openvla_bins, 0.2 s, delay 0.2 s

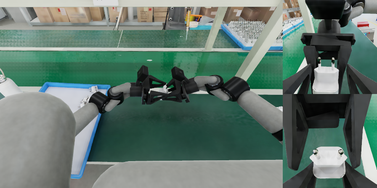R 94 2 581, -86 30 41, 0 -81 59, 35. L 91 -17 548, 100 0 5, 3 81 -59, 53. Base. Camera 539, -1 -69 -72

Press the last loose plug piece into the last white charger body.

151 121 123 129 140 139 0 123 129 129 126 127 129 152 128 128 128
